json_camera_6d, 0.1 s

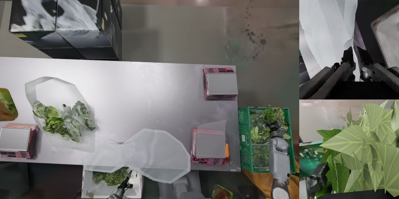R 1090 164 1260, 40 -58 71, 91 24 -32, 79. L -174 692 1360, 40 -51 76, -37 67 65, 9. Camera 1458, 0 -13 -99
{"right": {"position": [1.090, 0.164, 1.260], "rotation": [-0.018, -0.776, -0.631, 0.914, 0.243, -0.325], "gripper": 0.079}, "left": {"position": [-0.174, 0.692, 1.360], "rotation": [0.837, 0.542, -0.077, -0.371, 0.666, 0.647], "gripper": 0.009}}

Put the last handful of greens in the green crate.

{"right": {"position": [1.089, 0.168, 1.296], "rotation": [-0.018, -0.797, -0.604, 0.914, 0.231, -0.332], "gripper": 0.074}, "left": {"position": [-0.175, 0.692, 1.360], "rotation": [0.837, 0.542, -0.076, -0.372, 0.665, 0.647], "gripper": 0.000}}
